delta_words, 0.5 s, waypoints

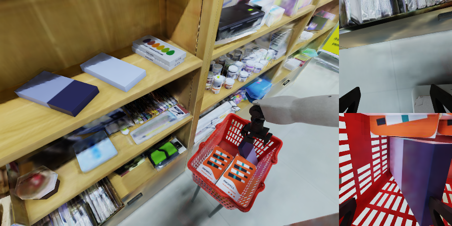R 461 789 461, 20 94 -27, -72 33 62, 90. L -292 919 -38, -33 87 37, 86 12 49, 83. Base. Head -34 50. Camera 373, 0 77 64, 100 0 0

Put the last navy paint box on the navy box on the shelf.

R right 50 up 25 near 35 tipnear 3 tipright 5 close 1 L left 1 away 1 tipaway 1 open 1 B500500499 E500500
